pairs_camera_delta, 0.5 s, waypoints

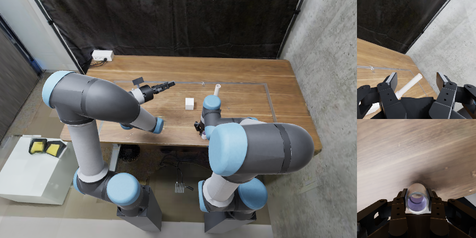R 147 85 1111, 0 55 84, 93 31 -20, 31. L -45 -172 987, 83 -41 38, 45 8 -89, 64. Camera 1016, 0 -55 -84

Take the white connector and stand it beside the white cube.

R: position x=-45 y=-122 z=-69 rotation rx=-16.7 ry=-27.5 rz=+14.9 grip=-31 | L: position x=+0 y=+0 z=+0 rotation rx=-0.1 ry=-0.1 rz=+0.0
